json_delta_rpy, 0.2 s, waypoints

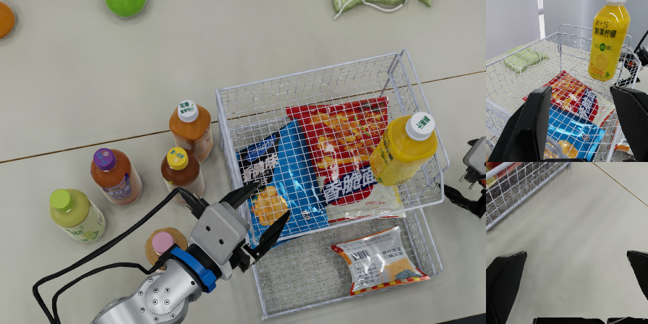R 316 -343 62, 66 34 -67, 60 -77 21, 82. L 270 -13 263, 53 -84 -15, -85 -53 1, 46. Camera 90 60 942, 33 -7 -94, -22 -98 0

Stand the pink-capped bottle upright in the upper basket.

{"right": {"position": {"x": 0.0, "y": 0.0, "z": 0.1}}, "left": {"position": {"x": -3.3, "y": 31.0, "z": -8.7}, "rotation": {"roll": -0.4, "pitch": -0.2, "yaw": 0.0}, "grip": 0.58}}
